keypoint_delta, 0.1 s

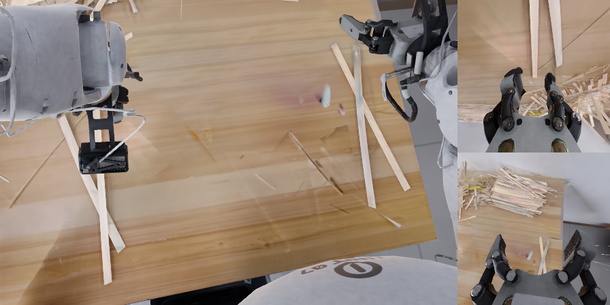R 345 653 343, -27 56 78, 95 1 33, 120. L -73 814 212, 0 100 0, -100 0 -10, 41. Camera 857, 18 97 17, 98 -18 0

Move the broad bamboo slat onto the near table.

L498506500504500499495500498
